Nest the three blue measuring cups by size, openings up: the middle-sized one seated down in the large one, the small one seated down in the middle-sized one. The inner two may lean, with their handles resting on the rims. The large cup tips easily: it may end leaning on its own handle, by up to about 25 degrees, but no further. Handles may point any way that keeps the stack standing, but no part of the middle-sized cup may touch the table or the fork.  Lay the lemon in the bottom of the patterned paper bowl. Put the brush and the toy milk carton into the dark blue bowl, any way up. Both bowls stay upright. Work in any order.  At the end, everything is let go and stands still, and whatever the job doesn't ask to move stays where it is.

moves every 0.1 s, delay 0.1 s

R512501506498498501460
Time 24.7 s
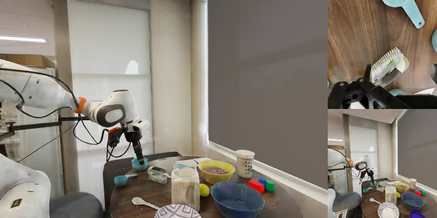C503 R470574438518595523476481595087e369494345

R524502512496495502460
R536502518494493502460
R546501522493492503463
R551502523492491504472
R552502523492491505481
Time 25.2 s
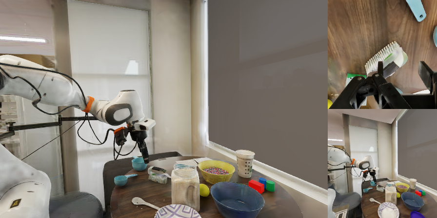C503 R477575442516596521471485594052e378491350

R551503523491491505490
R550502522491491505500
R549501522492490505500
R549500522492490505500
R549500521492490506500
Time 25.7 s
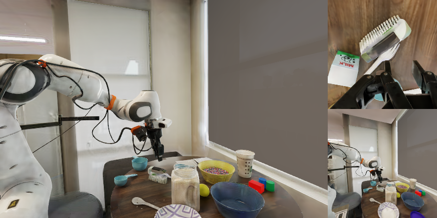C503 R492576450510598514462491592037e398487362

R549500521492490506500
R549501522492490506500
R550501522492491505500
R550501522492491505500
R550501522493491505500
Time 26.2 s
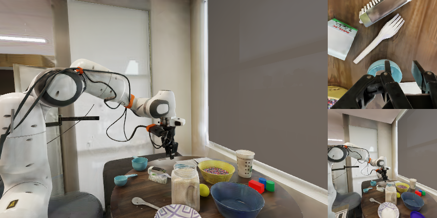C503 R507578458504600507453496588037e417491372

R550501522493490506500
R549501523493490506500
R538500517495493504500
R535500518495493504500
R531500516495493503500
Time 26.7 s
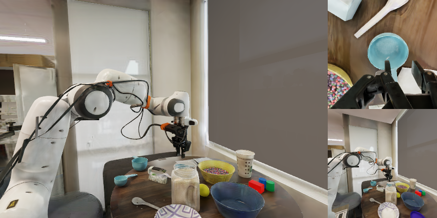C503 R522579464497600501445498584037e435499382

R530498515495493503500
R524498512496495502500
R522499510497496502500
R520499508497496502500
R518499506497496501500
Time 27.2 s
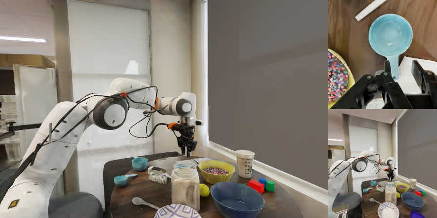C503 R529580468494600498441498581037e445508388

R517499505497496501500
R516499505497496501500
R516499504497496501500
R516499504497496501500
R514499503497497500500
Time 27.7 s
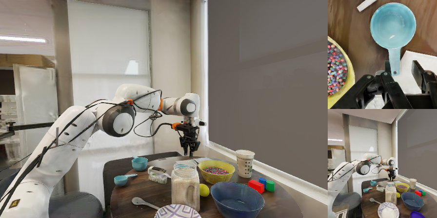C503 R533581470492600496439498579037e450514392

R512498502497497500500
R509497501497498499500
R507496499498498499500
R506496498
R505495497
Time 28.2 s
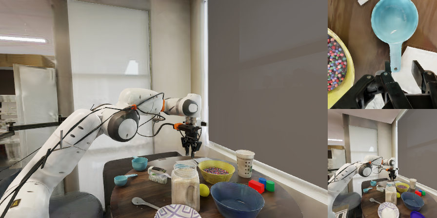C503 R535582472491599495438498578037e452518395

R505496497
R504497498
R502499499
hold
hold
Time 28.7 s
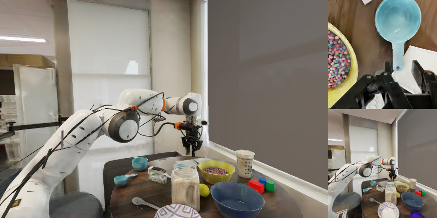C503 R536581471492599494437500577037e452519395

hold
hold
hold
R495512500500496500500
R492522500500493500500
R491525500500493500500
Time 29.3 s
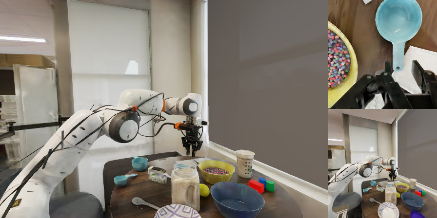C503 R536582471492599493435500576037e453519396

R492527500500495499500
R493524499501496499500
R494521498501497499500
R495517497
R496513496
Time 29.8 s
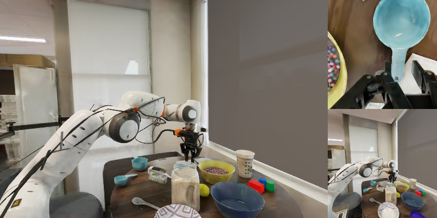C503 R534592471491599491431500572037e453519396

R497508496
R497507495
R497507495
R497508495
R496509495
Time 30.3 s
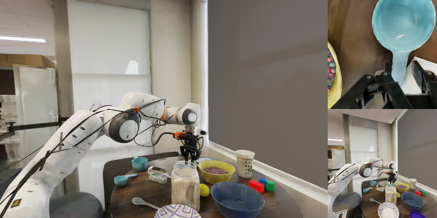C503 R534595471491599491430500572037e453519396

R496507495
R496504495
R497501495
R497499495
R497498496
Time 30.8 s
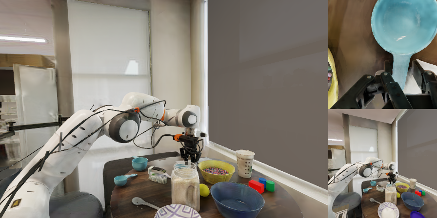C503 R534598471491599491430500571037e452519395

R495500495
R493504495
R492508497499500501462
R493509499500500501462
R496507501500500501465
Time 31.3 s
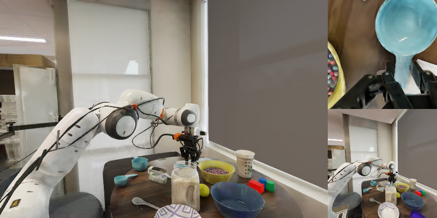C503 R534596470493599492430501571030e451516393

R499503501500500501474
R500502501500500501478
R500502501500501501478
R500502501500500501478
R500502501
R500502501
R500502501
R500502501
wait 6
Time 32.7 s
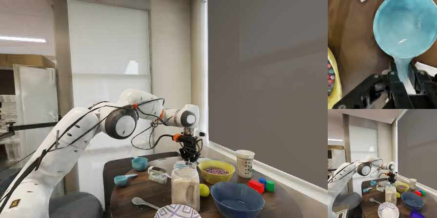C503 R533597470493599493430500571022e451516393

hold
hold
hold
hold
hold
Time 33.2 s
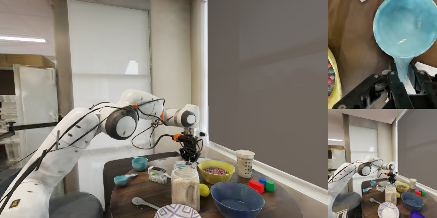C503 R533597470492599492430500571022e451516393

R498487500499503499490
R497473500499506498490
R487464500498512495490
R479456501498517492490
R468454501497520489490
R461455496497521488490
R457460491496522487490
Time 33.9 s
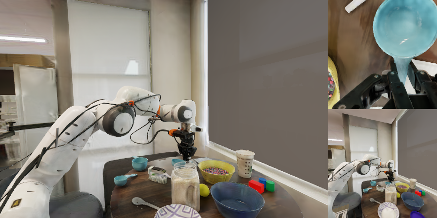C503 R528589473494600492442503581022e447513393

R458465487497522486490
R459470486497522485490
R459473485498522484490
R459475485499523484490
R459476485500523484490
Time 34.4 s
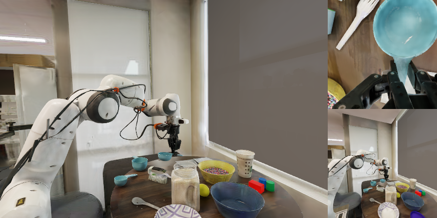C503 R511580475502599488466512593022e434502389

R459477485501522484490
R460478486502522483490
R459480486502522483490
R459482487503522483490
R471485487503515487490
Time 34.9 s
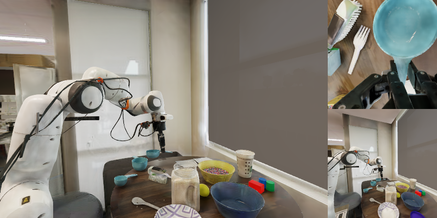C503 R495576475512598485494516599022e422495384

R474487488503514488490
R478488488504513488490
R479489490504513488490
R484490491504509490490
R486491491504508491490
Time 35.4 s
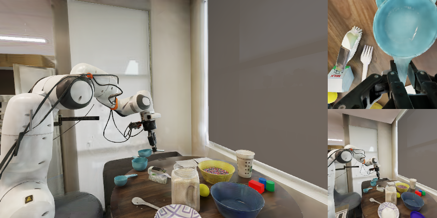C503 R484574474519597483513515598022e415492381

R489492491504508491490
R490493492503507491490
R491494493503506492490
R491494493503506492490
R492493493504506492490
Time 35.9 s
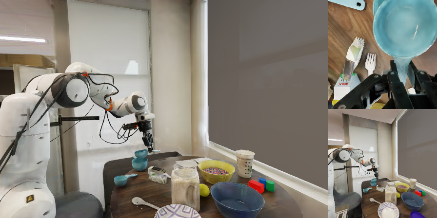C503 R479575474522596482521513597022e412491379

R493493493504505492490
R494492493504504493490
R497491493503503493490
R500491493503502494490
R501491493503501494490
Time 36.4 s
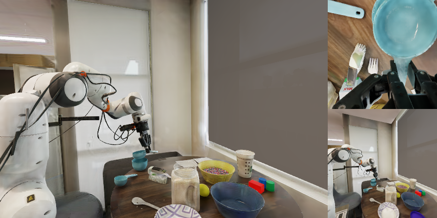C503 R476575474523595482527512596022e411490378

R502491494503501495490
R502491494503501495490
R501491494502501496490
R500494495501500497490
R500497496
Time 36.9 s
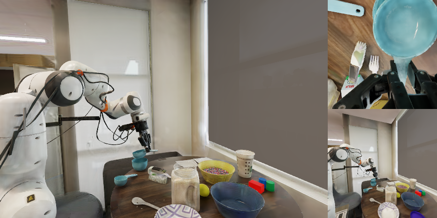C503 R477573473527595483528509596022e409490376

hold
R501501500
R502502502
R502501502
R501501503
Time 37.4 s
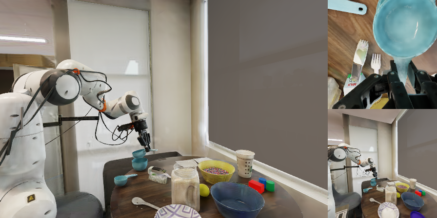C503 R476573471528594483528508596022e407489375

R501501503
R501501503
R501501503
R501500503
R501500503
R501499502
R501498502
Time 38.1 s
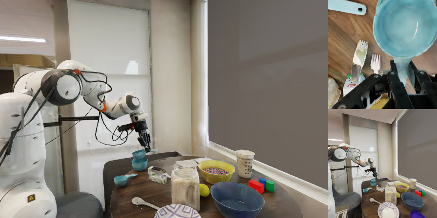C503 R476573472528595483528509596022e408489375

R501498501
hold
hold
hold
hold
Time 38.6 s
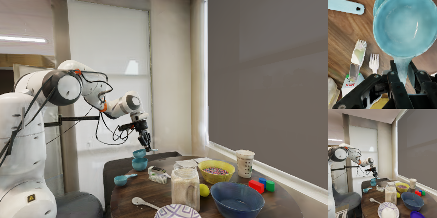C503 R477573473528595484528508596022e408489376

R500511500500500502490
R501520501500499503490
R501521501501499504490
R500524501501499503490
R499522500
R497520499
R497517498
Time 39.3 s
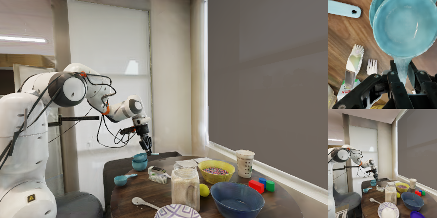C503 R478580473526595483527510596022e411490378

R498515498
R498511497
R499510497
R499510497
R499512497
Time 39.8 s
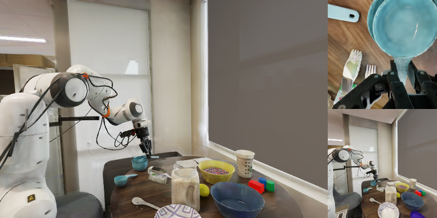C503 R477584473525595483527510596022e411490379

R499511497
R499509497
R499506498
R500504498
R500503498
